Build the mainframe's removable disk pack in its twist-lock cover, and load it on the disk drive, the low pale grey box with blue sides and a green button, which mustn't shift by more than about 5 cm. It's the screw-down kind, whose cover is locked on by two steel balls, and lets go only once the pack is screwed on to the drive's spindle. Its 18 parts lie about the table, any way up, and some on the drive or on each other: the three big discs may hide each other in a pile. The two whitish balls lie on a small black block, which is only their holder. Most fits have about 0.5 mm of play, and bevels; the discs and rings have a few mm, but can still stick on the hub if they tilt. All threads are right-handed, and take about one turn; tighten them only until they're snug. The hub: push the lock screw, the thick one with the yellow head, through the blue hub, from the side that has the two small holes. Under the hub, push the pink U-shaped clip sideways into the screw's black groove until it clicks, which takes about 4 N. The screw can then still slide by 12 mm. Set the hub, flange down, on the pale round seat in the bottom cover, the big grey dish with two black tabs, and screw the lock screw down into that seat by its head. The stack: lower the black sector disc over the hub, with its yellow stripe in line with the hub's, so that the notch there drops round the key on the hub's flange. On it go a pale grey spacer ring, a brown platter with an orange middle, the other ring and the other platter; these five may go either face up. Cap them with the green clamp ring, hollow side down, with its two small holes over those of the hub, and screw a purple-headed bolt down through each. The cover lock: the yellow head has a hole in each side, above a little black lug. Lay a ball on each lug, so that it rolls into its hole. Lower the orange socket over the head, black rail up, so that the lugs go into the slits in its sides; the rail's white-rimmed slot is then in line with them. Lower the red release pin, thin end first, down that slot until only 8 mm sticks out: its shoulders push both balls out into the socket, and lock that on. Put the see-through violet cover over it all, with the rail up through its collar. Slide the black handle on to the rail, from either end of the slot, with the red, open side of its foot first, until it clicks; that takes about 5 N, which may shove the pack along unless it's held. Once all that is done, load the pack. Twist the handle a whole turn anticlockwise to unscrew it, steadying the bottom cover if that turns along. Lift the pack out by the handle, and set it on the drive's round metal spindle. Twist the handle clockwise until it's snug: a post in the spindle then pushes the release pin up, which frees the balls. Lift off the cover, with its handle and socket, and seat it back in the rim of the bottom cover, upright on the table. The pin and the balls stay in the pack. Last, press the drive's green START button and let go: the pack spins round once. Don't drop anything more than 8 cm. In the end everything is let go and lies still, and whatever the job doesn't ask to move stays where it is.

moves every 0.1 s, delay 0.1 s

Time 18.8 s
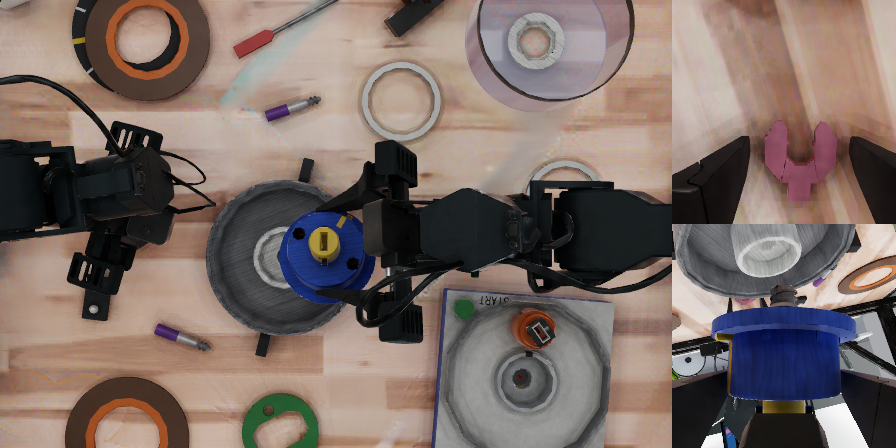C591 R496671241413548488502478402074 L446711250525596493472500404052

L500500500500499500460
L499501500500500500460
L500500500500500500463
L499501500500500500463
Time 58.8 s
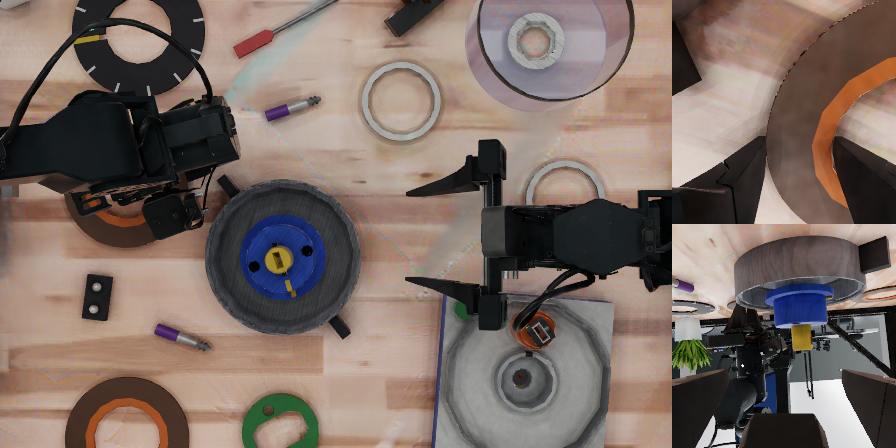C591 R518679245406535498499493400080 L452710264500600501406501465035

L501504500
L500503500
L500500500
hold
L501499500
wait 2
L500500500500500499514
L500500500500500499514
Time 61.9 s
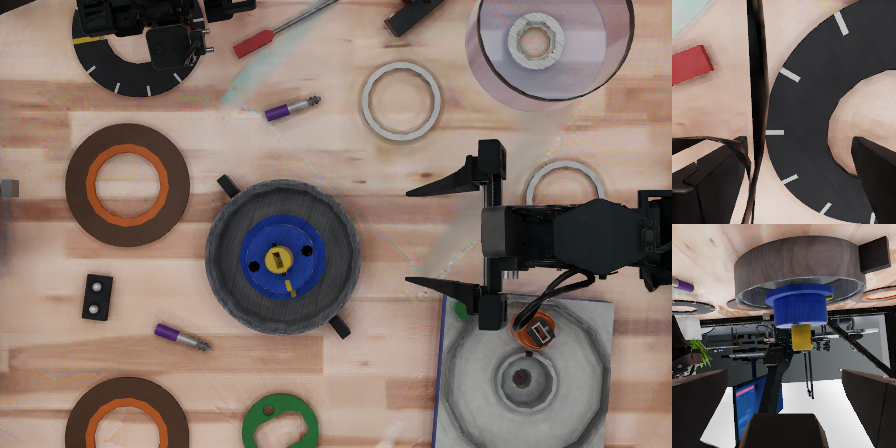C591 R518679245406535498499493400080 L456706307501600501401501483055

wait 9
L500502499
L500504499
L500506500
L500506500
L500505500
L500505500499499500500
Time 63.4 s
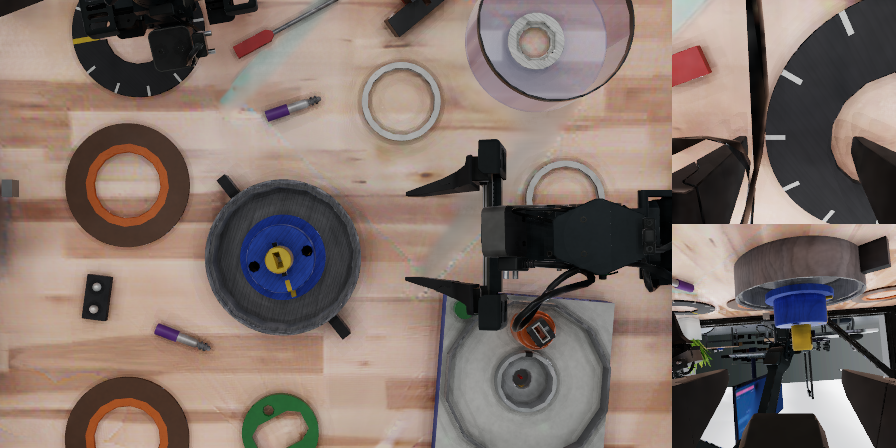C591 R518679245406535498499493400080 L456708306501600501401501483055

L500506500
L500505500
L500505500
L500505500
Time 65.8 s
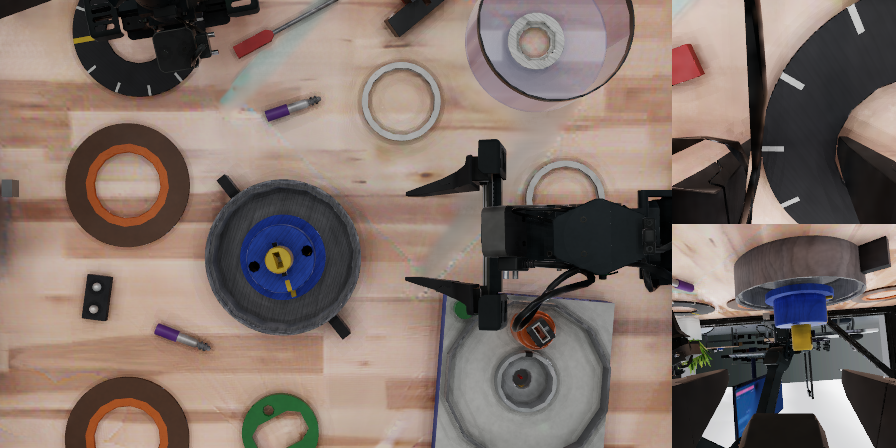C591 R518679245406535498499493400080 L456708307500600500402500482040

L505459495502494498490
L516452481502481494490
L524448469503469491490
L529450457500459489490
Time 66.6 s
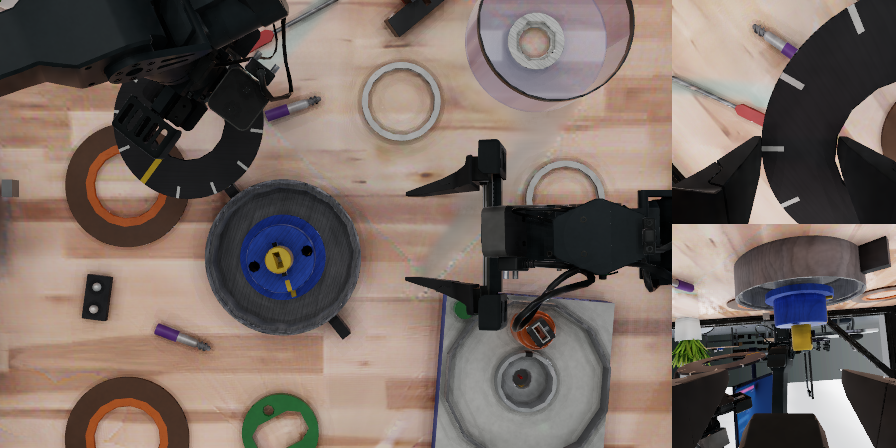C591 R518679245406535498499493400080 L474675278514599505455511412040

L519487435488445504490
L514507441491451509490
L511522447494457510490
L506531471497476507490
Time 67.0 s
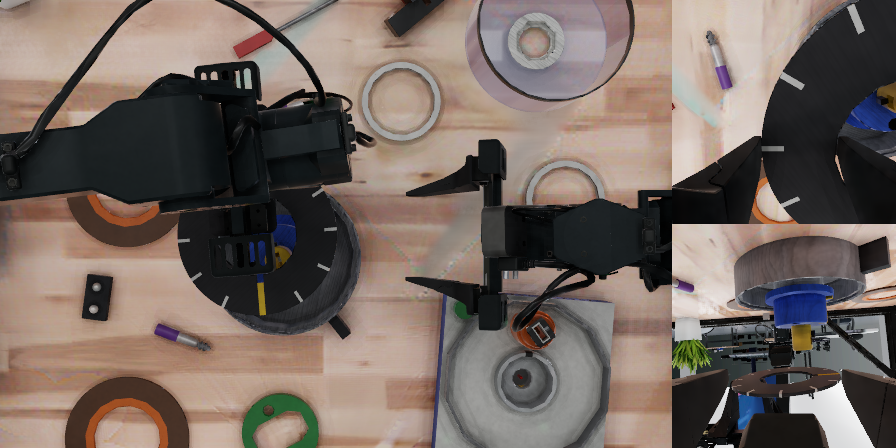C591 R518679245406535498499493400080 L480676254502600500521500402039

L504531490499491502490
L502528501
L501526500
L501514500
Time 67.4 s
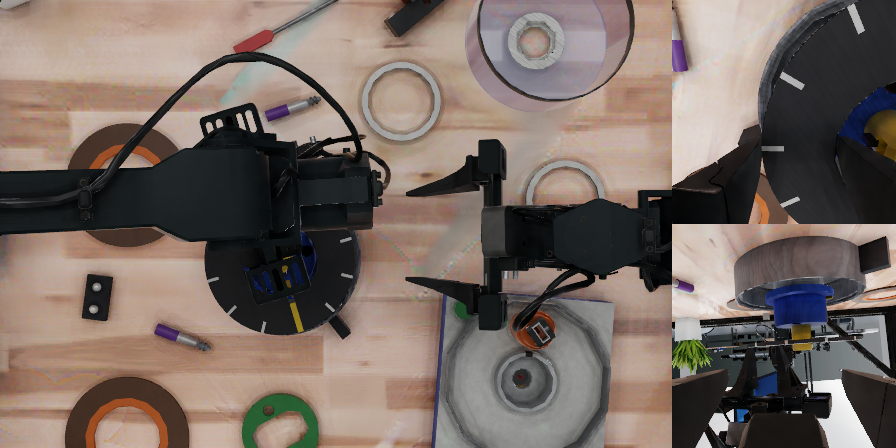C591 R518679245406535498499493400080 L481687251500600500529500404039

L500505500
hold
hold
hold
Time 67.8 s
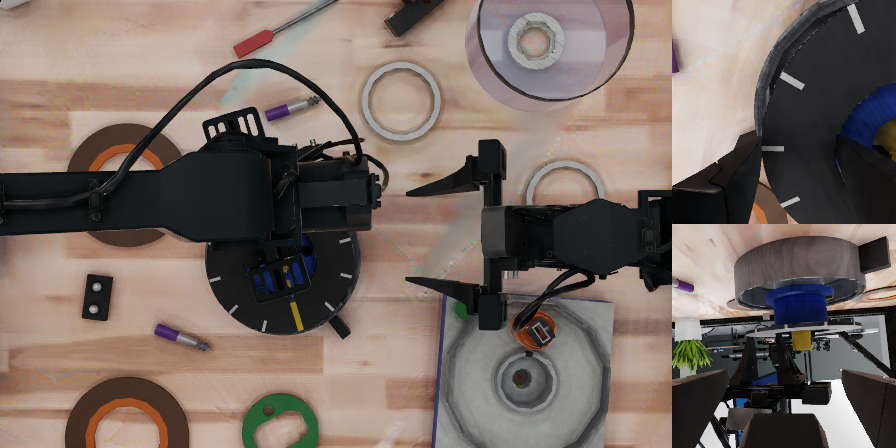C591 R518679245406535498499493400080 L481689251500600500529500404039

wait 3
L500500501
L500501501
L500503501
L500504500
L500504500
L500503500
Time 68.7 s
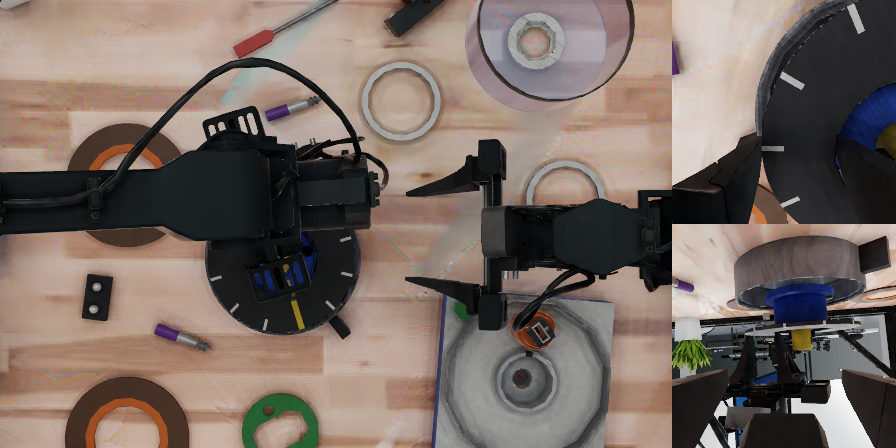C591 R518679245406535498499493400080 L481690252500600500529500404039

L499502500
hold
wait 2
L500501500500500500514
L500501500500501500510
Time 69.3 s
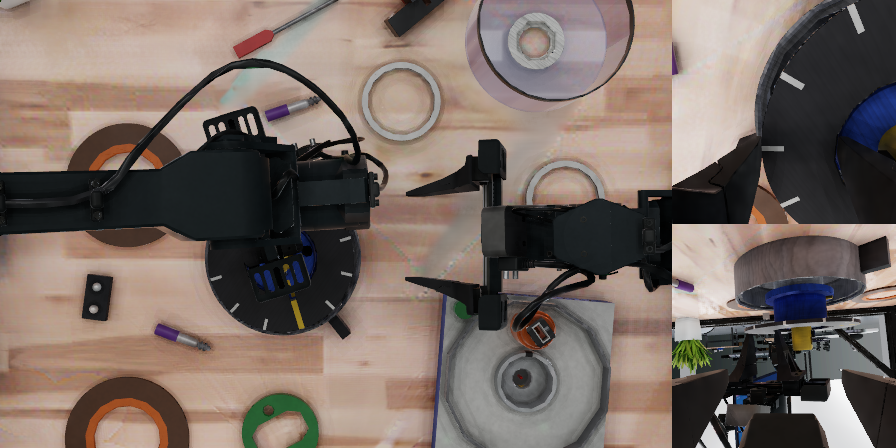C591 R518679245406535498499493400080 L481691252500600500529500404040

L500500500500500500509
hold
hold
hold
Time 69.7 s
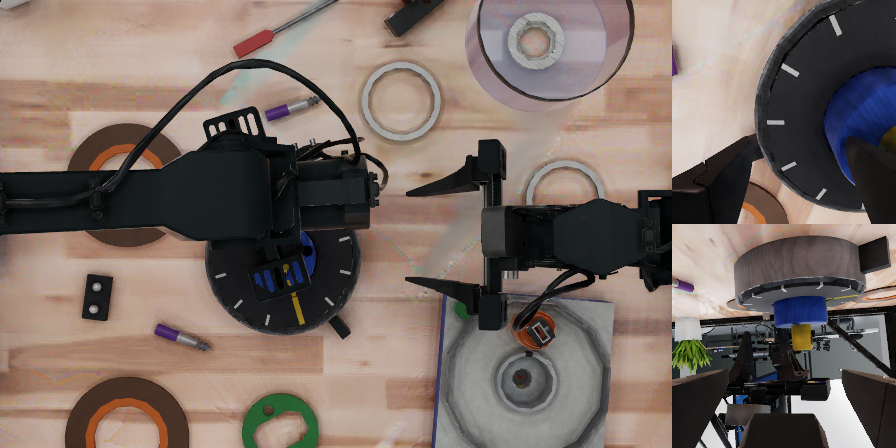C591 R518679245406535498499493400080 L481691252500600500529500404049

L500490500
L499480500
L507471507501497497495
L516466515502494493495
L533482531504487488488
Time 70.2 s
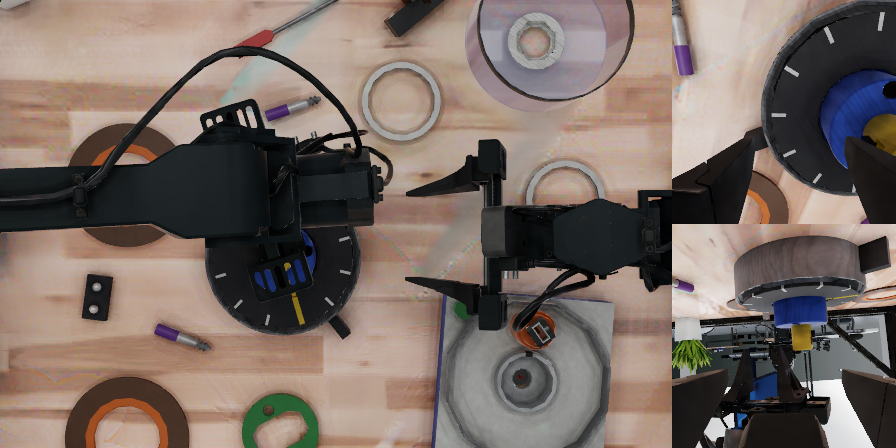C591 R518679245406535498499493400080 L483682253503600501531500405046

L545501544505482486491
L547518552505479488485
L544523551504481491490
L536533549503483495491
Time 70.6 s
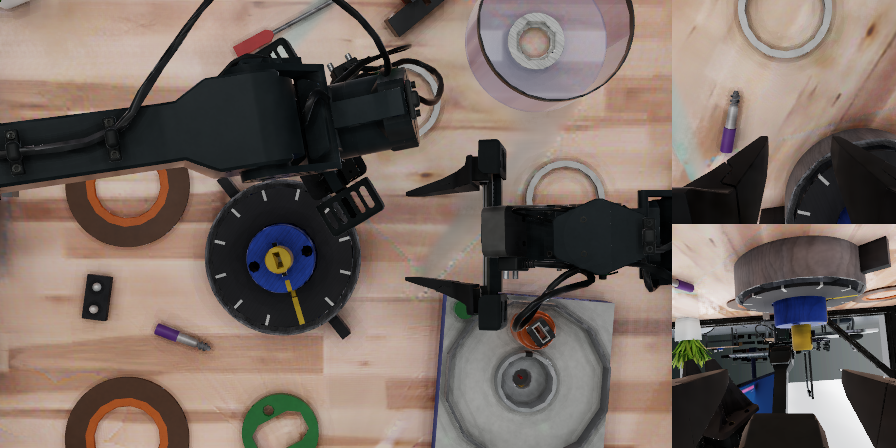C591 R518679245406535498499493400080 L502685273519597512556499417027

L531539547502484497500
L522537538502487498500
L515533527501491499500
L507518513501495500500
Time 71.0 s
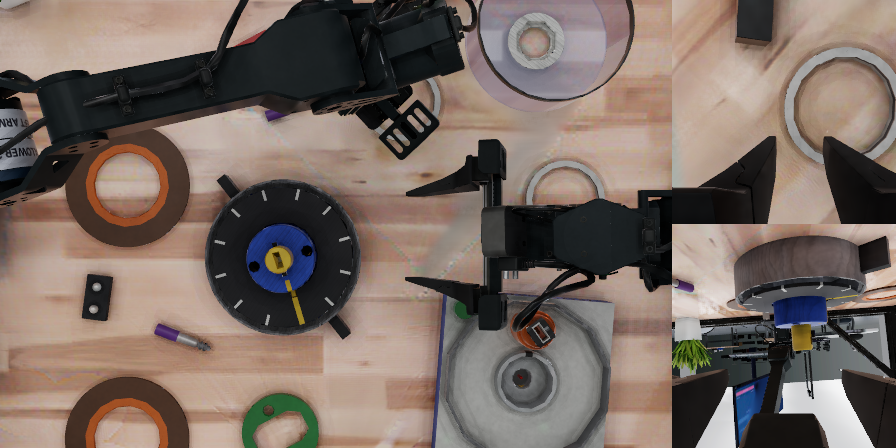C591 R518679245406535498499493400080 L511700289519596518570499429024

L502506504
L501498500
hold
hold
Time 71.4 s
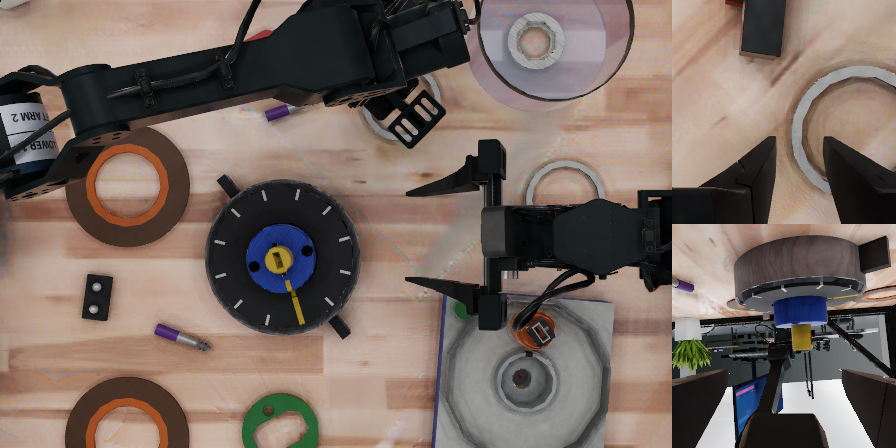C591 R518679245406535498499493400080 L511702290518596519571500430024

hold
L501508501
L502514502
L501517502
L500514501
L500511500
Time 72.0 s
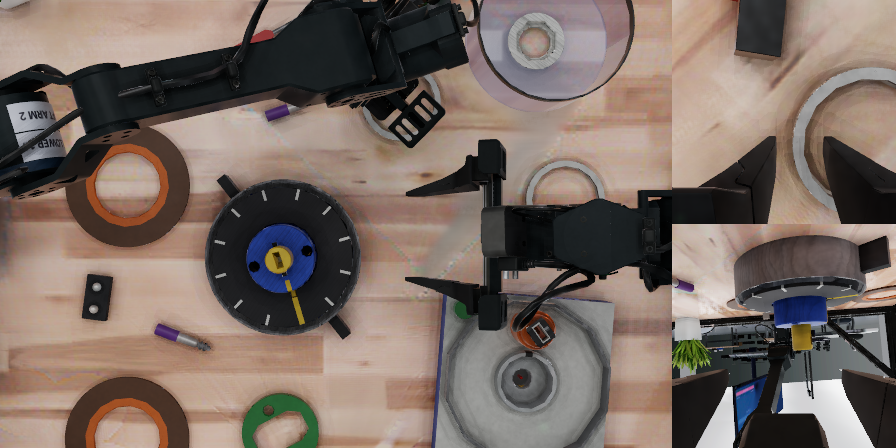C591 R518679245406535498499493400080 L512707291519596519572500430024

L500509500
L501505500
L500502500
L500501500499500500476
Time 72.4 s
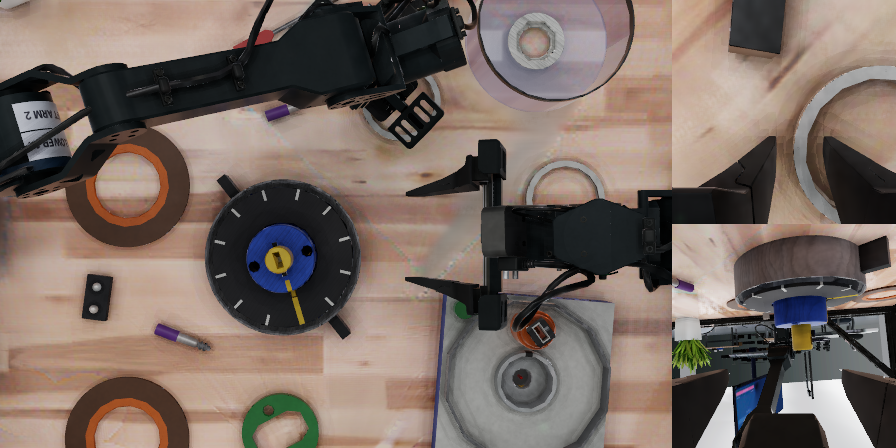C591 R518679245406535498499493400080 L512709291519596519572500430024

L500501500499500500476
L500501500500501500488
L500501500500501500494
L499502500500500501494
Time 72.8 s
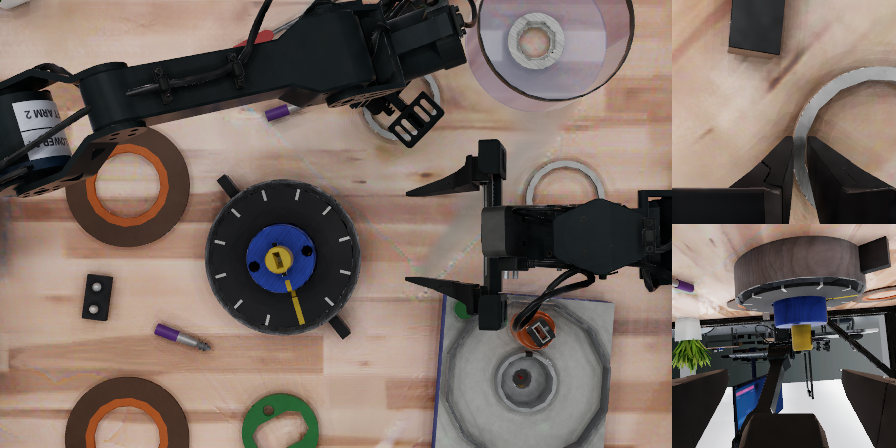C591 R518679245406535498499493400080 L512709291519596519571500430006

L499501499500500500494
L500501500
hold
hold
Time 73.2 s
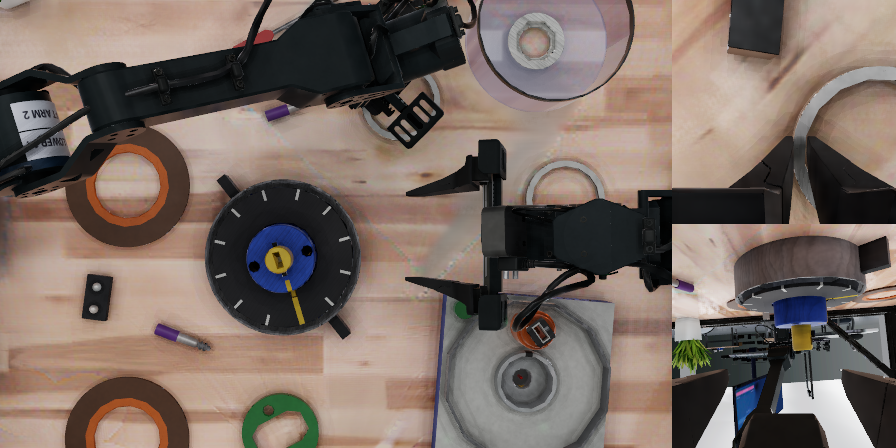C591 R518679245406535498499493400080 L512709291519596519571500430006

hold
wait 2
L500491499
L499482500
L499471499
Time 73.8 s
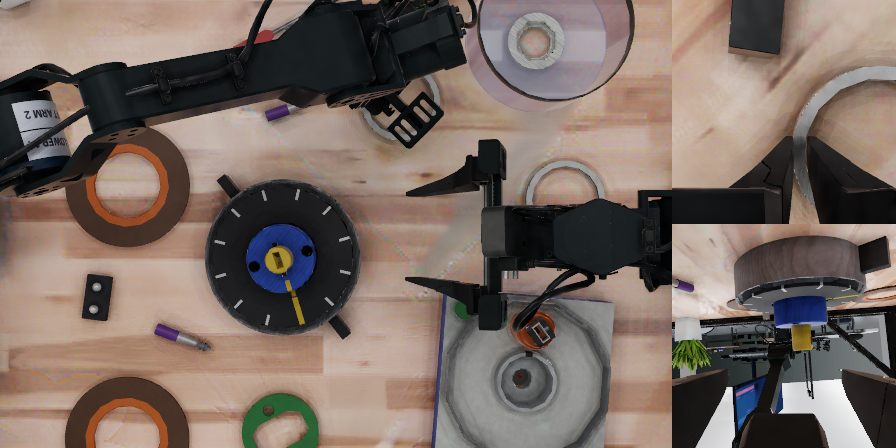C591 R518679245406535498499493400080 L511707291518597518571500430006

L500463498500502499494
L497450491501508496494
L495441484502513494494
L492437478504519493494
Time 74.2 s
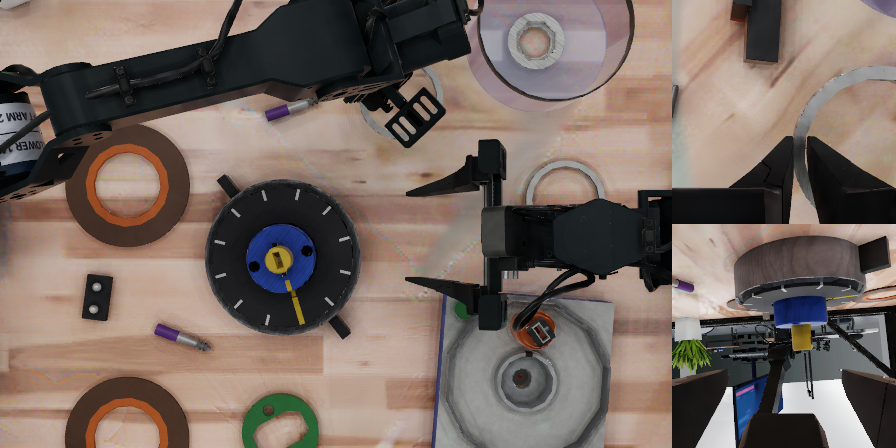C591 R518679245406535498499493400080 L511689288524595518564498423006

L489436474505522492494
L484440470505526492494
L481443466506528492494
L478450460508534493494
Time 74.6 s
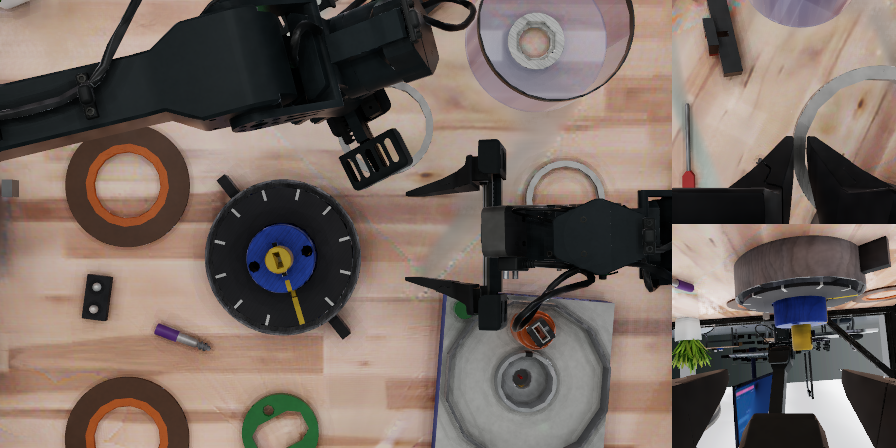C591 R518679245406535498499493400080 L506665277539591513534499406006

L475456456510539495494
L476482452509546501494
L479505450508550506494
L485533455505547512494
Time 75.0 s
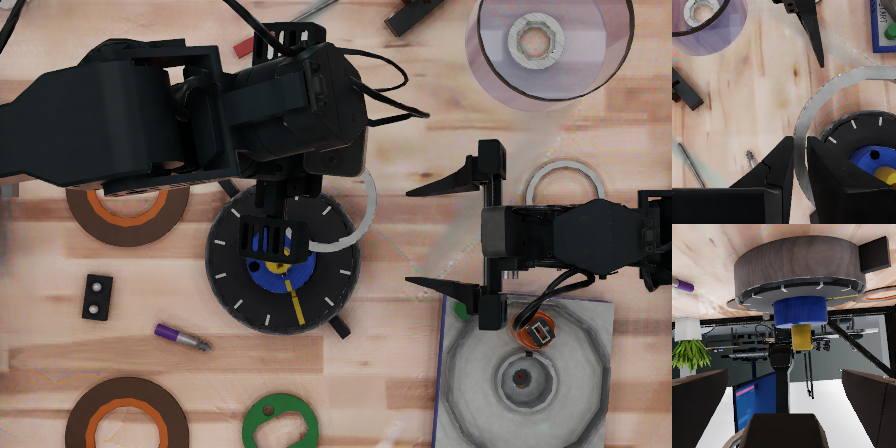C591 R518679245406535498499493400080 L497657258542591496473508404006

L488547461503541515494
L492553473501529513494
L494552482500520509494
L498541492500509504494
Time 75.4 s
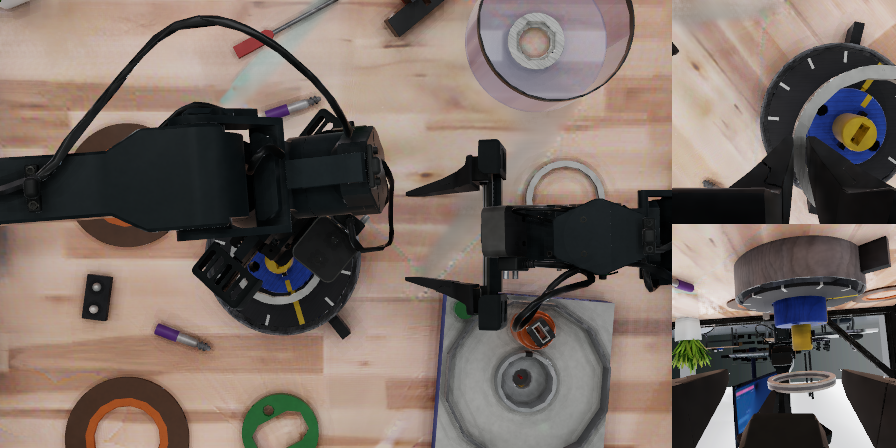C591 R518679245406535498499493400080 L493676246521596483434501425006

L500530498500503501494
L501523500
L501522500
L501512499
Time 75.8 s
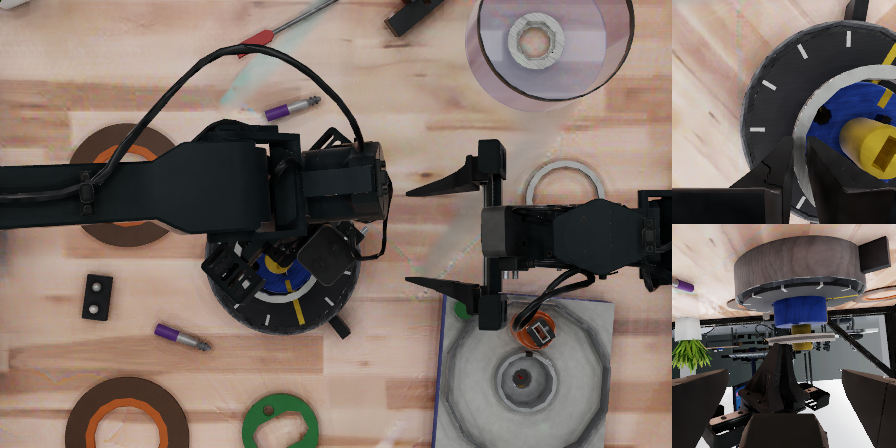C591 R518679245406535498499493400080 L493688246519597482431500427006

L501503500
hold
L500498500
L500498500
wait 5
L500499499
hold
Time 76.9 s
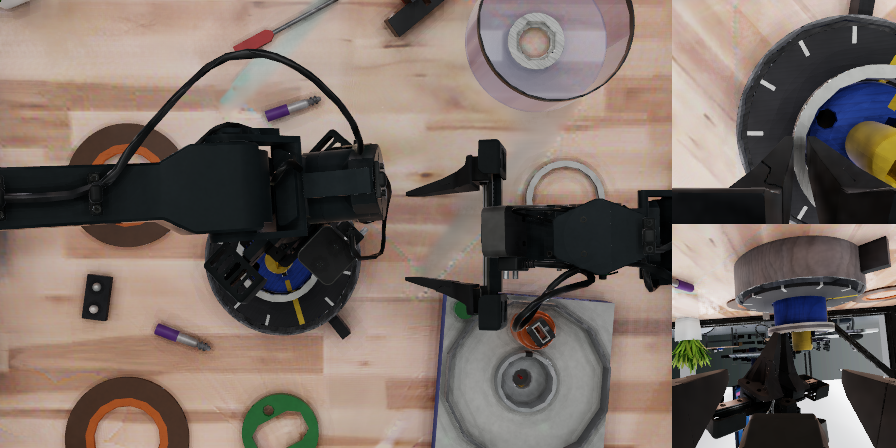C591 R518679245406535498499493400080 L493689245519597482431501427006

L500501499
L500503500
L500505500
L500504500
L500504500
L500502500
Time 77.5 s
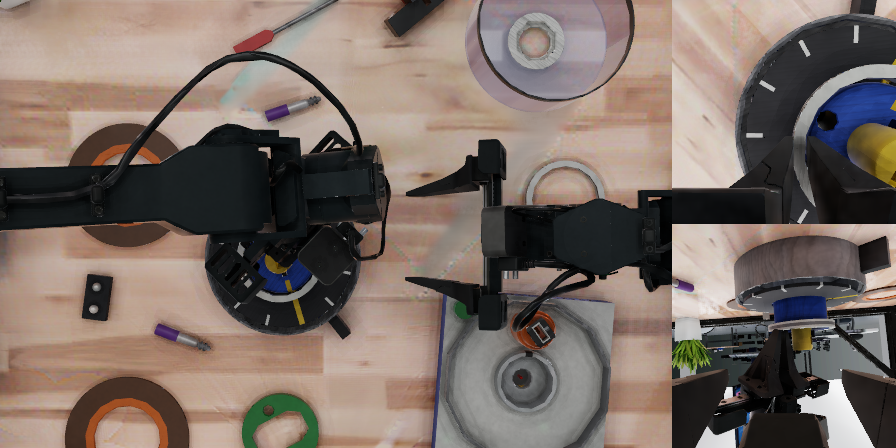C591 R518679245406535498499493400080 L493690245520596482431501427006

hold
hold
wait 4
L500500500500501500514
L499501500500501500510
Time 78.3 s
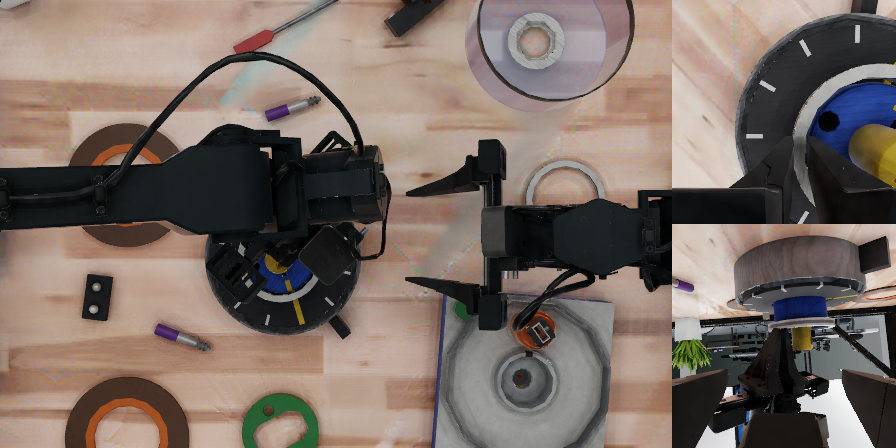C591 R518679245406535498499493400080 L493690245519597482431501427007

L500500500500500499507
hold
hold
hold
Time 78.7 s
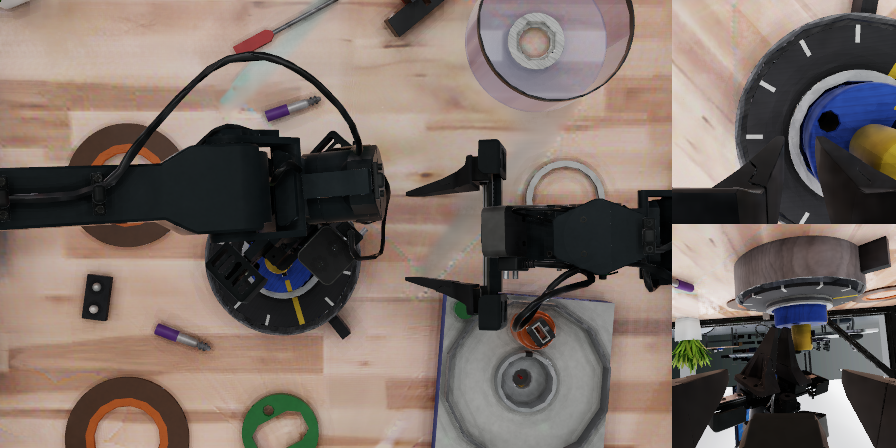C591 R518679245406535498499493400080 L493690245520596482431501427016

L499490500
L499481500
L492475507502501500506
L483477514504502500506
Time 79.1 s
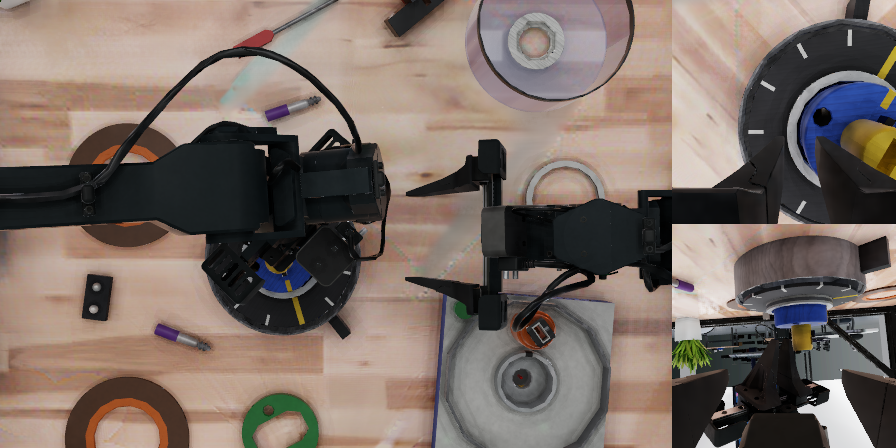C591 R518679245406535498499493400080 L492684246520597483431501428017

L467500526507504501517
L456524533509505502513
L448537534509506505521
L447535530509506506515
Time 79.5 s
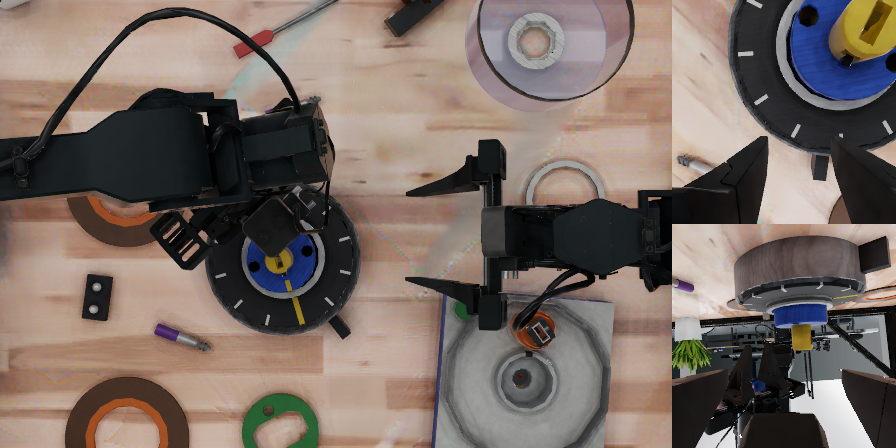C591 R518679245406535498499493400080 L476689258516598492426506433038

L446535524507506508512
L447536521506507509505
L456530515504505509500
L464525509503504508500
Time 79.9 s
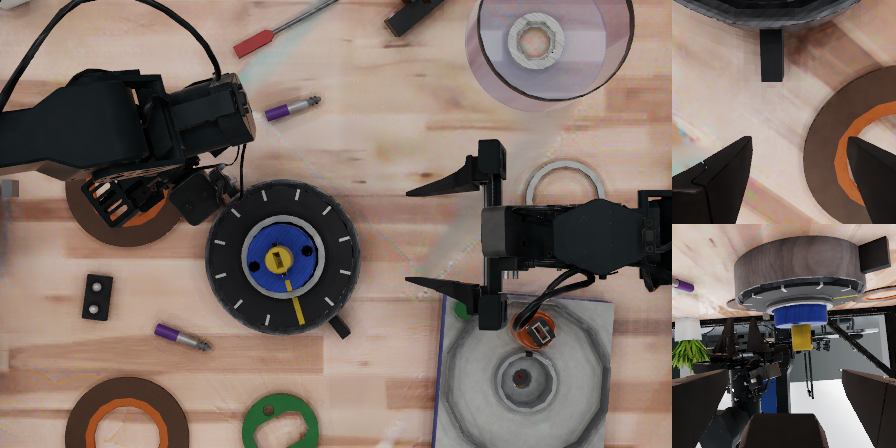C591 R518679245406535498499493400080 L455702266503600499420502440050

L482513504501502504500
L494505501
hold
hold
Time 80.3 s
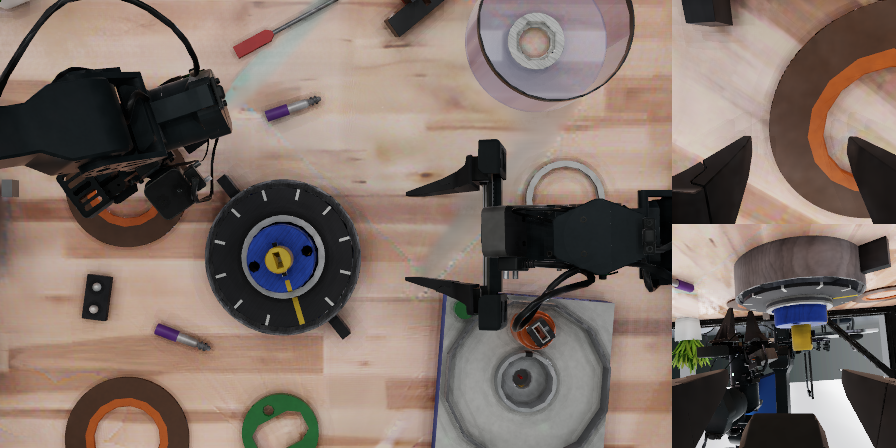C591 R518679245406535498499493400080 L450706267500600500419500442050

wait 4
L500502500
L500504500
L501504501
L500505500
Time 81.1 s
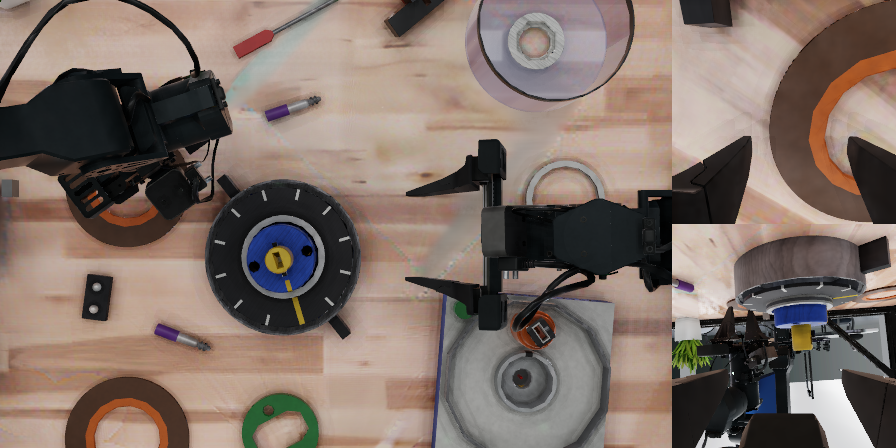C591 R518679245406535498499493400080 L450707267500600500419500442050

L501505500
L501505500
L500505500
L500505499
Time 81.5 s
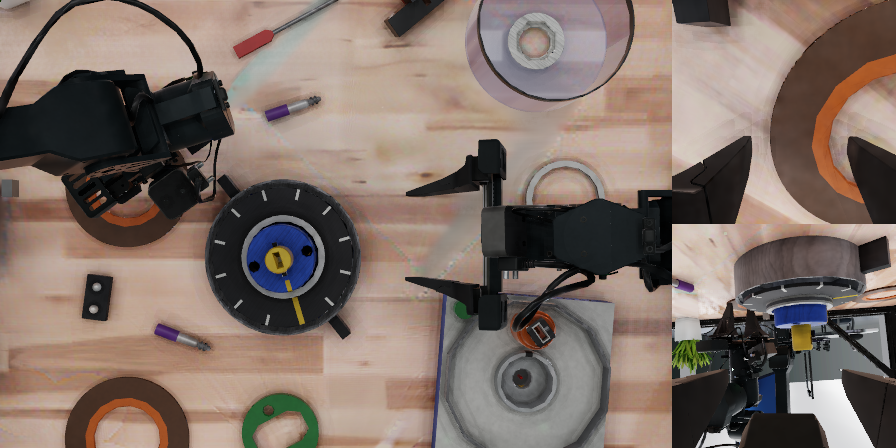C591 R518679245406535498499493400080 L450709267500600500419500442050

L500505500
L501504500
L501504500
L500504500
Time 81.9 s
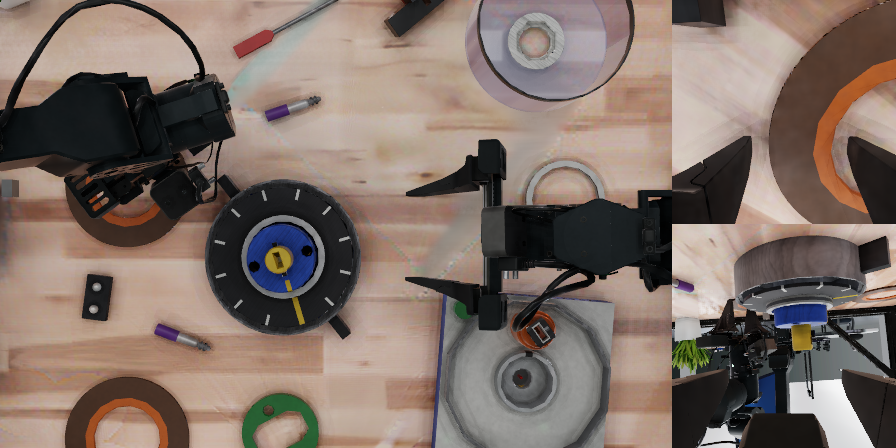C591 R518679245406535498499493400080 L450710267500600500419500442050

L500504500
L500500500
hold
hold
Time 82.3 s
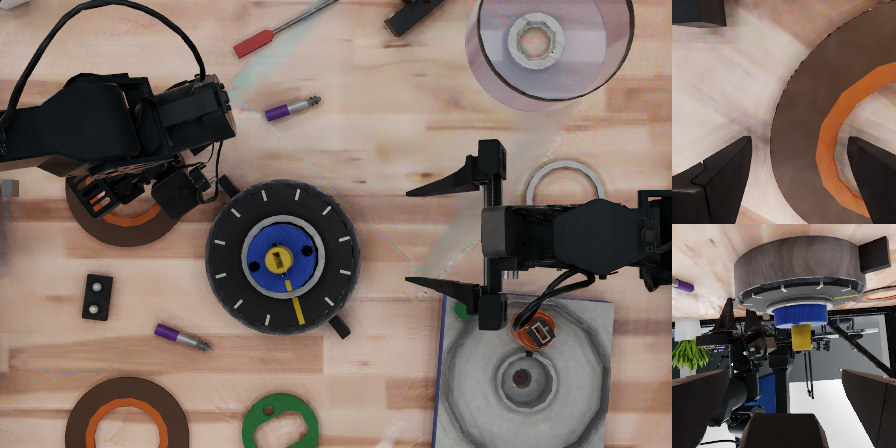C591 R518679245406535498499493400080 L451711267500600500419500442050

hold
L500500500500500500460
L501500500500500500460
L500500500500500500462
L500500500500500500466
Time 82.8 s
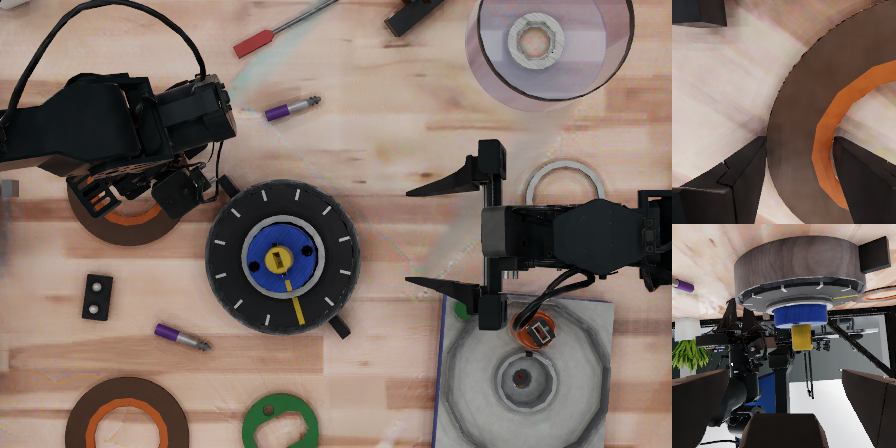C591 R518679245406535498499493400080 L451711267500600500419500442035

L500500500500500500466
L500500500500500500466
hold
L499491500
L499481500
L502468500500498498490
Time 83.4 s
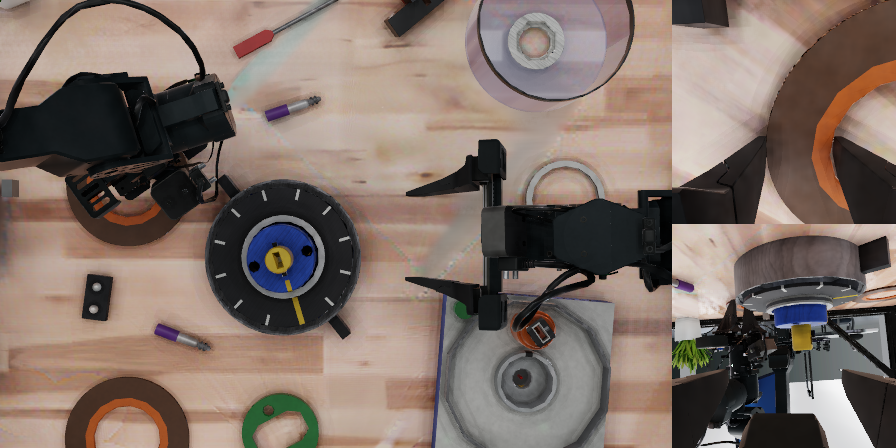C591 R518679245406535498499493400080 L450708267500600500419499442035

L505460499501496497490
L516448496501484492490
L525440493501473488490
L535440487498461487490
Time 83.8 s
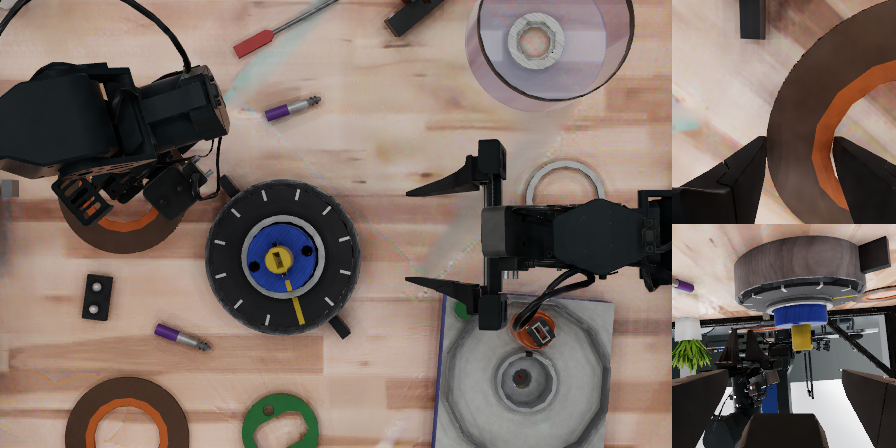C591 R518679245406535498499493400080 L456689265509600502433507426035

L540443483494455488490
L544457477492449497490
L545471474489446505490
L538501474492454511490
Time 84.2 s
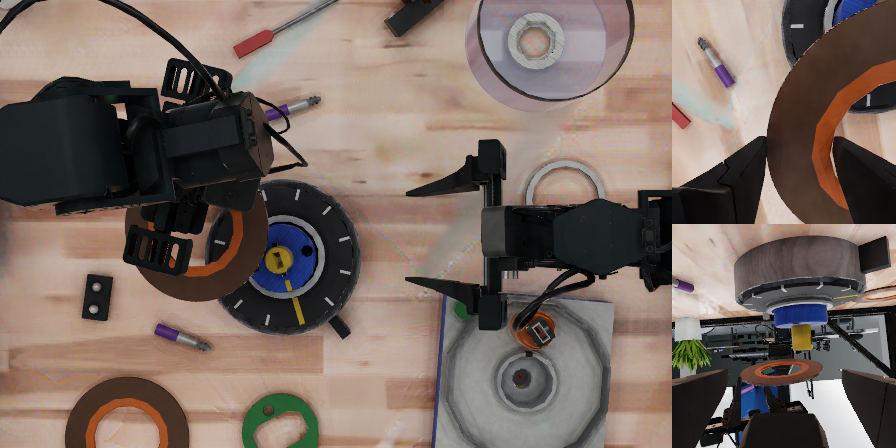C591 R518679245406535498499493400080 L473672257512599502495503400035

L531524478495462513490
L518534487498480508490
L507531496499493502490
L502528500
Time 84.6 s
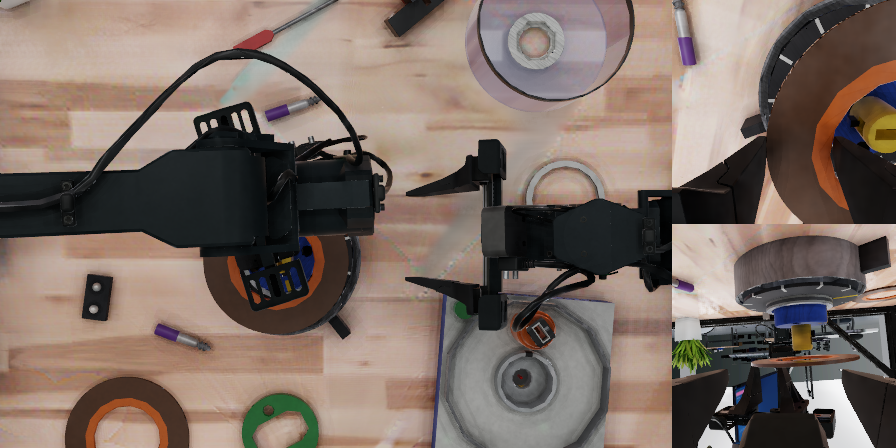C591 R518679245406535498499493400080 L481683251500600500528500404035

L501525500
L501514500
L501504500
L501498500
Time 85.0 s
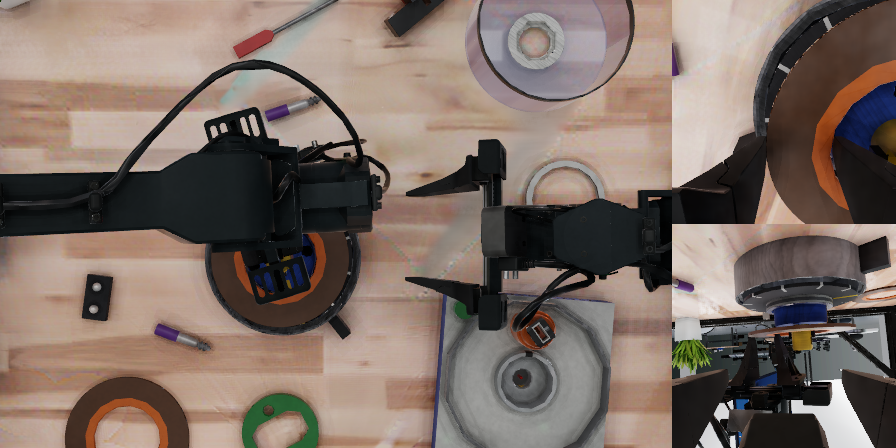C591 R518679245406535498499493400080 L481689251500600500528500404035

L501498500
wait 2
L500500500
L500502500
L499504499
L500504500
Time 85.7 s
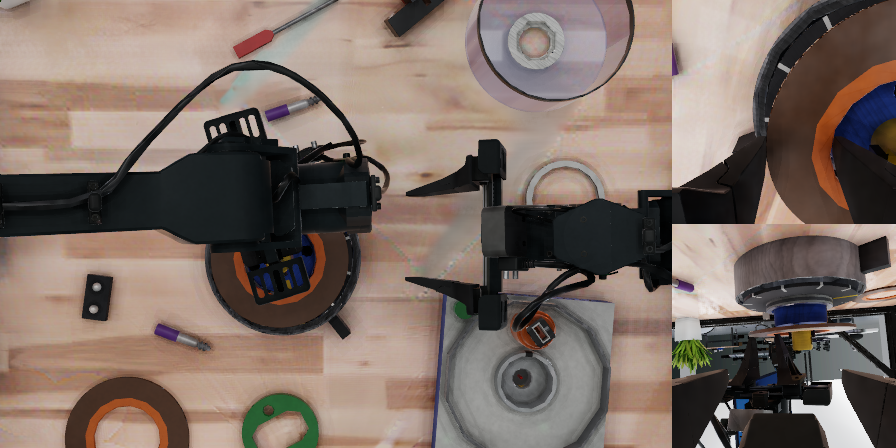C591 R518679245406535498499493400080 L481690251500600500528500404035

L500503500
L500504500
L500502500
hold
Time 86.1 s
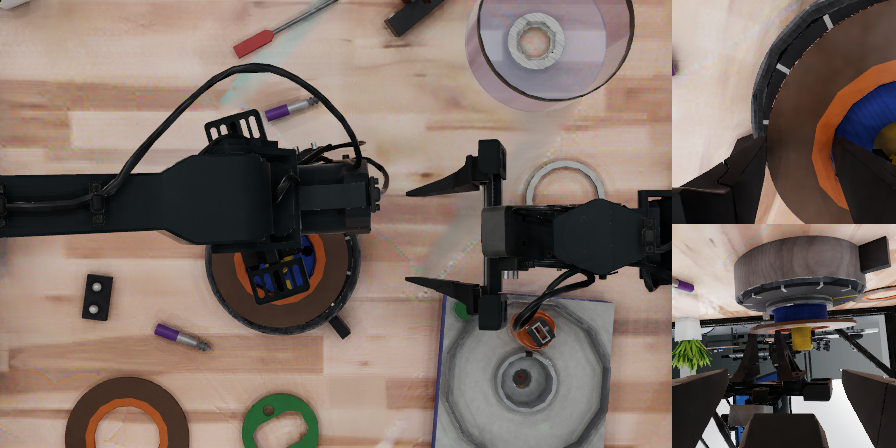C591 R518679245406535498499493400080 L481691251500600500528500404035

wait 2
L500500500500499500514
L500500500500499500510
L500500500500500500508
hold
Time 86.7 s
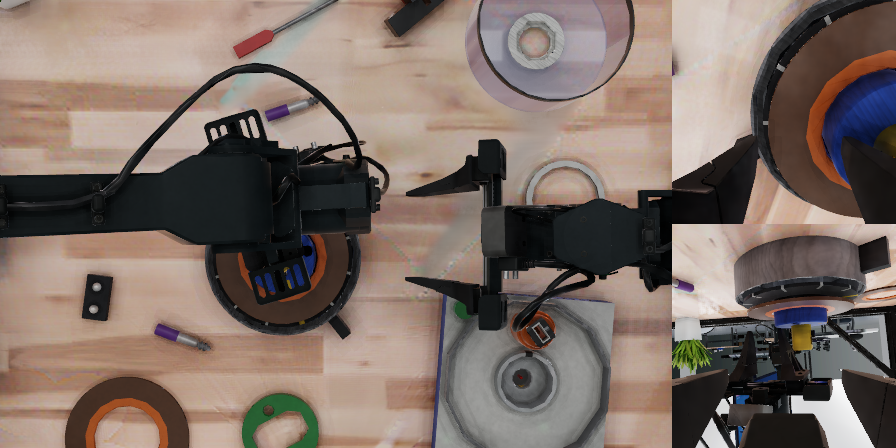C591 R518679245406535498499493400080 L481691251500600500529500404044

hold
hold
R506499497493503498495 L499492500
R512499495486507494500 L499483500
R520504494480513489481 L499473499498503497500
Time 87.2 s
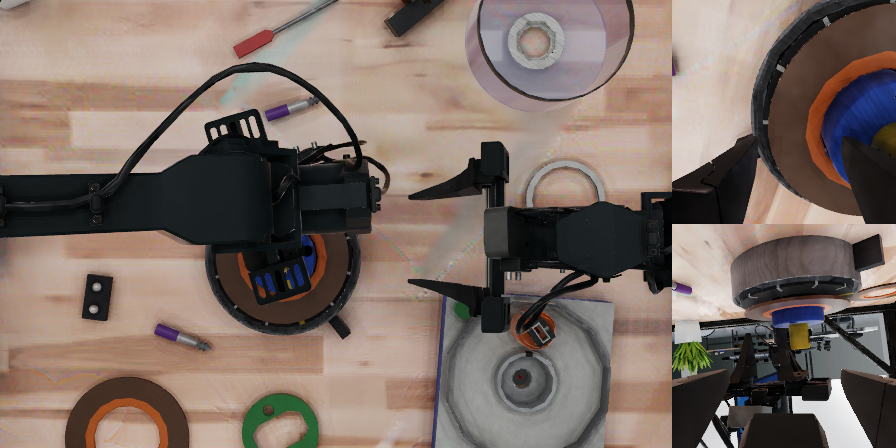C591 R521679243408538499495484401076 L481688251500600500529500404044

R526511495477516485484 L498468497496507494500
R533519497478520481474 L497478495491518484500
R535524499480522479482 L496491493488527476500
R540529503486524476473 L493495491490532471500
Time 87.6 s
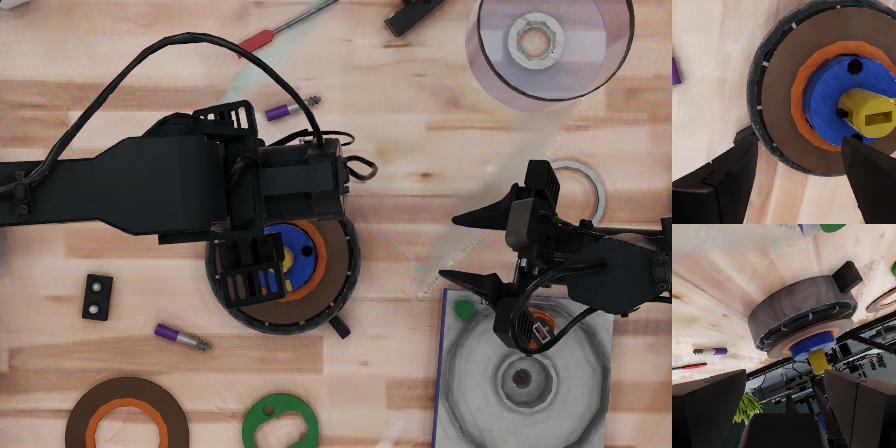C591 R533686242421561509462464415045 L480680249518597486506485401044

R544532506490525475482 L491489491493532468500
R547532510498527474488 L488484490497531467500
R549532513504527472500 L487482490500529466500
R540524513508523477500 L487486491503523472500
